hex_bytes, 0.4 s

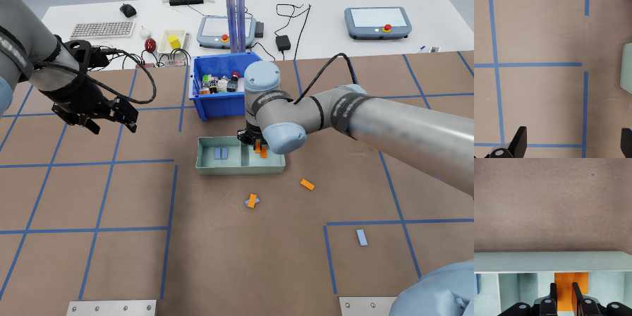R 36 641 340, -1 100 0, 100 1 -2, 18. L -314 421 276, 0 100 0, 100 0 0, 89. Camera 696, -5 91 42, 100 5 0

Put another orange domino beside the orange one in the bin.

7FB7FD7E680181380DFFF80080080080080080000F
